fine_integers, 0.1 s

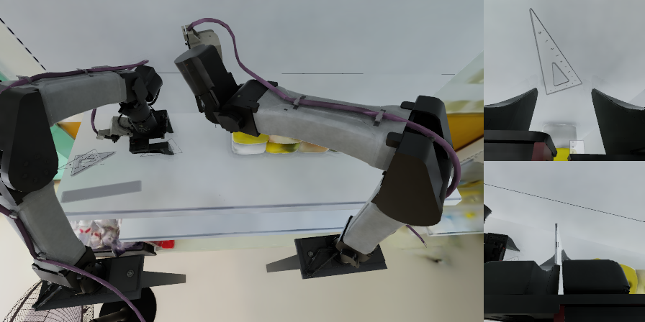R 390 9 196, 89 15 -43, 20 -98 6, 2. L 361 149 24, 1 -2 -100, 100 6 1, 79. Camera -32 -10 618, 46 -9 -88, -10 -99 5
38987,936,19579,-25939,-3083,-16484,168,36087,14922,2428,21369,22739,-62,7944

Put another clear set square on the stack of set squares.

39002,930,19578,-25943,-3074,-16495,0,35508,15182,1009,21686,22679,-100,8038
